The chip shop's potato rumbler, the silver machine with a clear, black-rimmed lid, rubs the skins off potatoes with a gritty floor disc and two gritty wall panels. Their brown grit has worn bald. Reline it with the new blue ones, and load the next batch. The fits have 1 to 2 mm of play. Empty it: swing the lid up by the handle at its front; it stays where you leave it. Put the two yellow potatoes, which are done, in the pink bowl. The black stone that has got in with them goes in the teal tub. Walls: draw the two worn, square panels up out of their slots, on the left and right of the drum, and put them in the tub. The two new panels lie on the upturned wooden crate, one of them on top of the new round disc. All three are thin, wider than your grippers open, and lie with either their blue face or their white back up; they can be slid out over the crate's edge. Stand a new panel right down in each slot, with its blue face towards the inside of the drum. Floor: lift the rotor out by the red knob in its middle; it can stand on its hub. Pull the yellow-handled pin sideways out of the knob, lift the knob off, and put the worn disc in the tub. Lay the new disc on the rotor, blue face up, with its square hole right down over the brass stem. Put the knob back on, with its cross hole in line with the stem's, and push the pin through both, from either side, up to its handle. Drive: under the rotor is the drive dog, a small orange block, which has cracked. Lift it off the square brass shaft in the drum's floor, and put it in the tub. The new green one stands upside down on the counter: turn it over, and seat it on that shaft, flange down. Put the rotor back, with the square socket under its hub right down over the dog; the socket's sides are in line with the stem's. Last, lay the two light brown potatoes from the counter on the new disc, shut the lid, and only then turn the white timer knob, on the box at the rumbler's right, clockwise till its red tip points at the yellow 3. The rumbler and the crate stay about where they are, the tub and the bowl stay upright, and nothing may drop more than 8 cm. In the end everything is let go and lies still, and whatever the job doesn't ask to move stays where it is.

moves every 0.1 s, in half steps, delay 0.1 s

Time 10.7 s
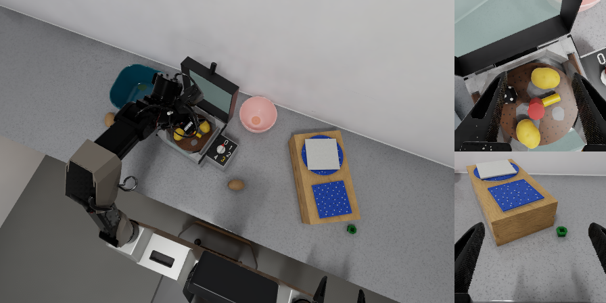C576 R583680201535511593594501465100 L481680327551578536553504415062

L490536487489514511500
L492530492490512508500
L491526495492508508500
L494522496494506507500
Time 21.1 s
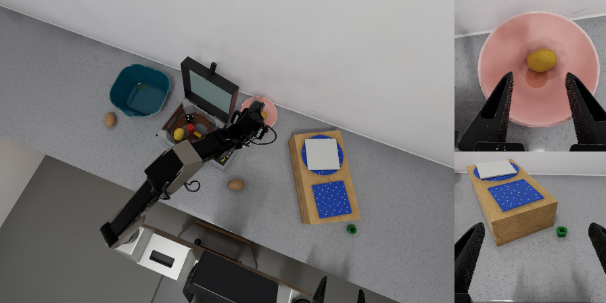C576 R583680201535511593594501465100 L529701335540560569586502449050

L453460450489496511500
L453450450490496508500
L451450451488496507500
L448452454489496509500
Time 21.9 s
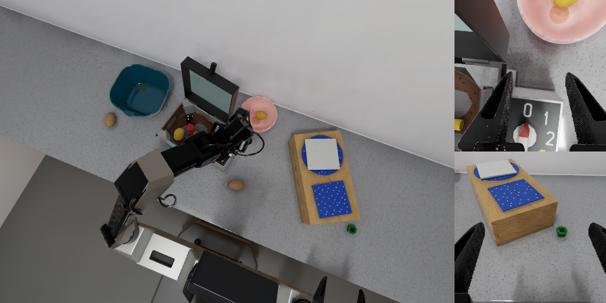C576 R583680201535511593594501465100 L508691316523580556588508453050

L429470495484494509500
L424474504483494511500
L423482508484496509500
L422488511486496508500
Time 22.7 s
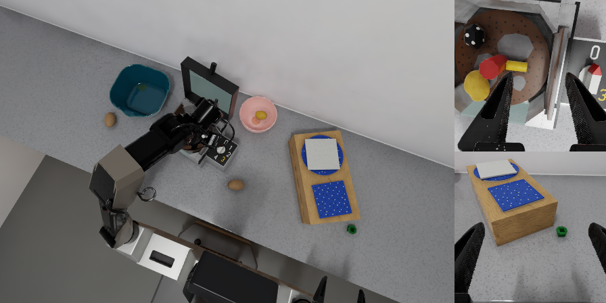C576 R583680201535511593594501465100 L481688315511592537588508454050

L420502505489496505500
L431502505491496504500
L441502503493496503500
L453500502494498502500
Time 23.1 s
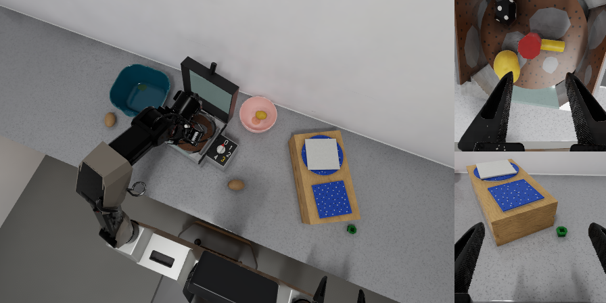C576 R583680201535511593594501465100 L468689315508595530588507454050

L464500502
L470500502496498502500
L475500502
L477500501
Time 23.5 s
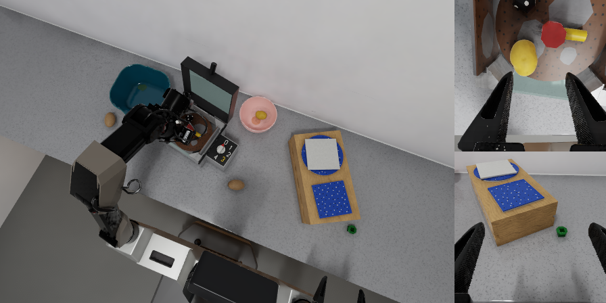C576 R583680201535511593594501465100 L463689315506596527589507454050

L478500500498500501500
L481498501
L482498503498500501500
L485500500
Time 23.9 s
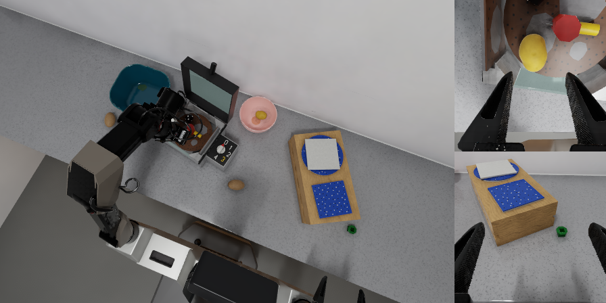C576 R583680201535511593594501465100 L459690315505597526588507454050

L490500502
L494498502
hold
hold
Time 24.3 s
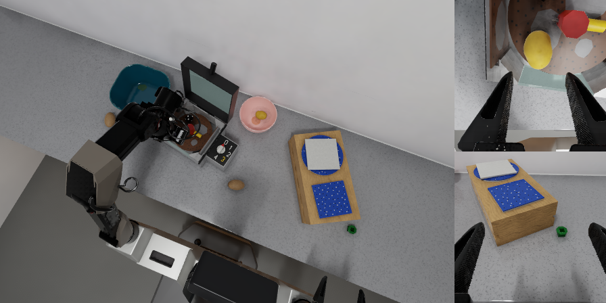C576 R583680201535511593594501465100 L458690315505597525589507454050

hold
L498524505
L499552509
L499564507
L499564507
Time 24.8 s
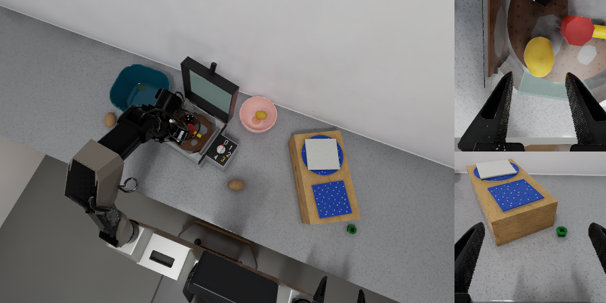C576 R583680201535511593594501465100 L459696317506596527589507454050

L499556507
L499550507
L500530504
L498514501
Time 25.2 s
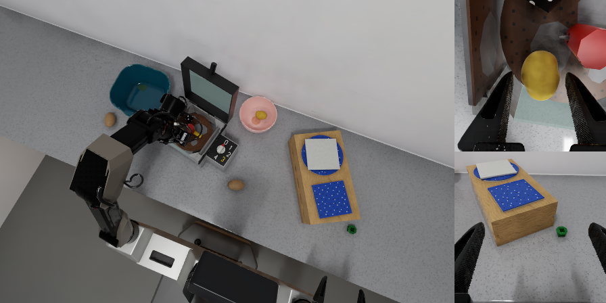C576 R583680201535511593594501465100 L459704318505596526589507454050

L498504501500498500473
L498502501500498500473
L499502503500500500486
L501502502500500500490
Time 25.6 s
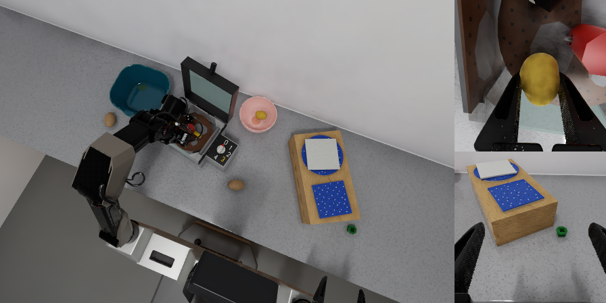C576 R583680201535511593594501465100 L459705318505597525589507454034

L501500502500498500490
L500500500502500499490
L499480498
L498460496
L502438499
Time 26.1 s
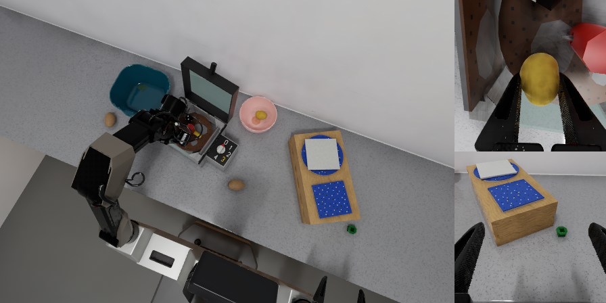C576 R583680201535511593594501465100 L458703317505597524589507454033

L503428501
L503438501
L501452502
L501474502
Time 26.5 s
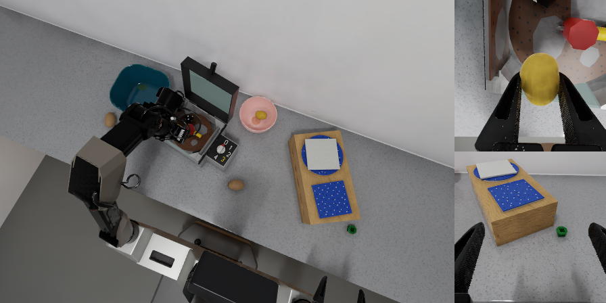C576 R583680201535511593594501465100 L458692317505597525589507454033

L501490502
hold
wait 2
L528488499505502496490
L557478496512502493490
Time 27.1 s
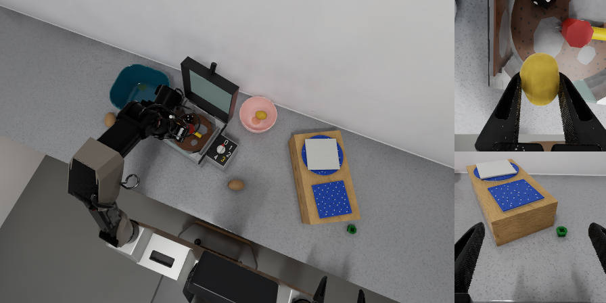C576 R583680201535511593594501465100 L459690318506596527589507455033

L552482494510504494490
L560488492510508492490
L570490497511504491490
L584492498513506490490
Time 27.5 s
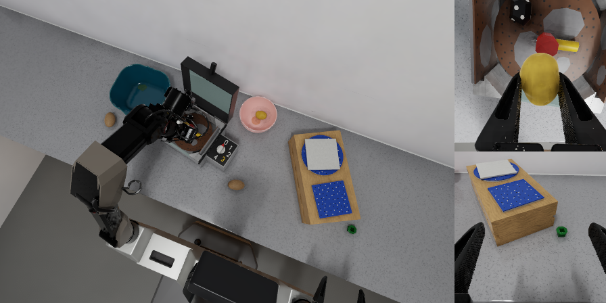C576 R583680201535511593594501465100 L470687317511593534589506455033

L559496495508506494490
L558504493507506495490
L568504497510504494490
L585506497513506490490
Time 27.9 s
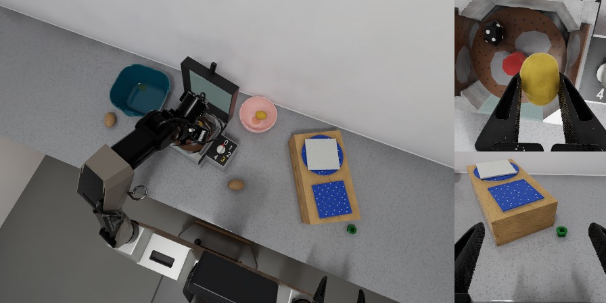C576 R583680201535511593594501465100 L481686318516590541589505454033

L558508493508506494490
L556510494507506495490
L566510498510504494490
L584512499511504491490
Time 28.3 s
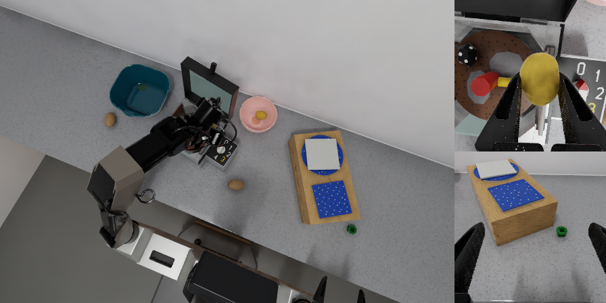C576 R583680201535511593594501465100 L492686318521586547588505452033

L558514493505504496490
L556516500505506496490
L567518509508504494490
L579518513511504491490
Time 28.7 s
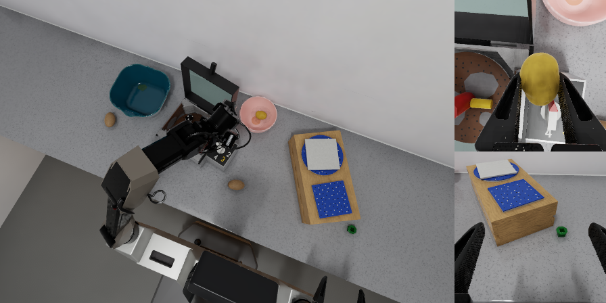C576 R583680201535511593594501465100 L504687320526582552587504451033

L555522501505504496490
L551526509503504497490
L559524523507504495490
L571528531508504494490
